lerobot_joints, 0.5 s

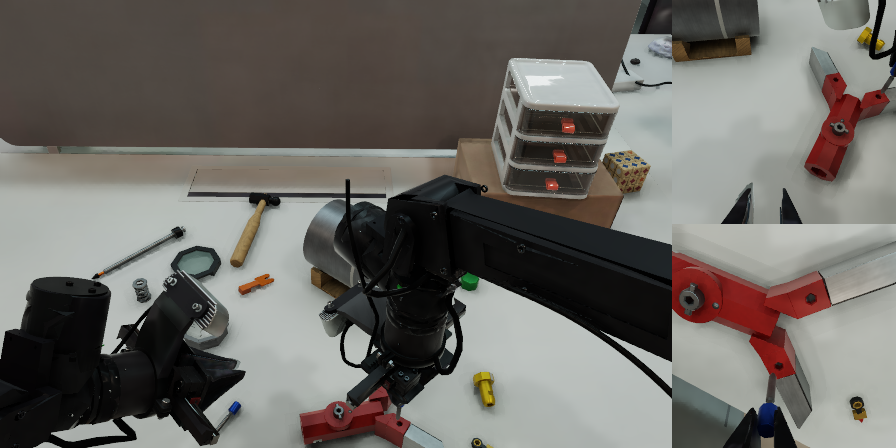R joints 38 112 96 -73 -1 -6, 296 -69 90, -1 1 -100, 67 -74 -2, 9. L joints -20 70 35 0 25 15, 300 113 125, 53 -66 -54, -76 -65 5, 15. Camera -43 1 606, 77 0 -63, 0 -100 0
{"right_j1.pos": 38.4, "right_j2.pos": 112.4, "right_j3.pos": 96.4, "right_j4.pos": -72.8, "right_j5.pos": -0.8, "right_j6.pos": -5.7, "right_grip.pos": 10, "left_j1.pos": -20.0, "left_j2.pos": 70.3, "left_j3.pos": 35.3, "left_j4.pos": -0.2, "left_j5.pos": 25.1, "left_j6.pos": 15.1, "left_grip.pos": 17}

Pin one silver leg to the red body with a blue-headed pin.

{"right_j1.pos": 38.1, "right_j2.pos": 112.3, "right_j3.pos": 96.1, "right_j4.pos": -72.6, "right_j5.pos": 0.2, "right_j6.pos": -5.4, "right_grip.pos": 0, "left_j1.pos": -21.1, "left_j2.pos": 67.4, "left_j3.pos": 38.3, "left_j4.pos": -9.5, "left_j5.pos": 17.8, "left_j6.pos": 15.5, "left_grip.pos": 17}
